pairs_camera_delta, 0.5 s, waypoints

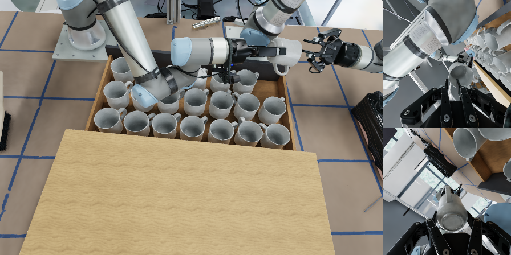R 263 -235 763, 98 -7 21, -22 -33 92, 75. L 352 -250 764, -96 -10 -27, -21 86 46, 26. Camera 795, 7 -49 -87

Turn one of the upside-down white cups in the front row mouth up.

R: position x=+0 y=+0 z=+0 grip=-40 | L: position x=+1 y=+1 z=+0 rotation rx=-59.8 ry=-5.9 rz=-16.6 grip=-1
